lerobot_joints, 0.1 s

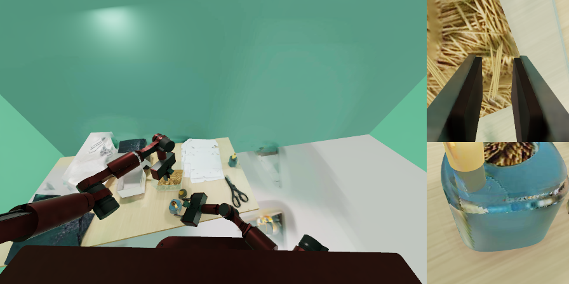R joints 124 -104 -133 -36 75 34 -77, 436 176 46, 24 81 -53, 96 -28 0, 87. L joints -129 -90 137 -59 -31 94 72, 589 278 107, -13 2 -99, -93 36 13, 15. Torso joints 270. Base. Camera 95 0 875, 73 0 -68, 1 -100 1
{"right_j1.pos": 123.7, "right_j2.pos": -103.7, "right_j3.pos": -133.2, "right_j4.pos": -36.5, "right_j5.pos": 75.5, "right_j6.pos": 34.2, "right_j7.pos": -76.8, "right_grip.pos": 95, "left_j1.pos": -128.6, "left_j2.pos": -89.6, "left_j3.pos": 137.2, "left_j4.pos": -59.5, "left_j5.pos": -31.1, "left_j6.pos": 94.4, "left_j7.pos": 72.0, "left_grip.pos": 17, "t1.pos": 270.0, "forward.pos": 0.0, "left.pos": 0.0, "turn_left.pos": 0.0}

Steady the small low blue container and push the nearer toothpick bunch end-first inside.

{"right_j1.pos": 124.5, "right_j2.pos": -105.0, "right_j3.pos": -133.2, "right_j4.pos": -33.7, "right_j5.pos": 77.2, "right_j6.pos": 33.4, "right_j7.pos": -79.1, "right_grip.pos": 95, "left_j1.pos": -129.0, "left_j2.pos": -89.9, "left_j3.pos": 138.3, "left_j4.pos": -57.5, "left_j5.pos": -31.1, "left_j6.pos": 93.7, "left_j7.pos": 74.7, "left_grip.pos": 17, "t1.pos": 270.0, "forward.pos": -0.1, "left.pos": 0.0, "turn_left.pos": 0.0}
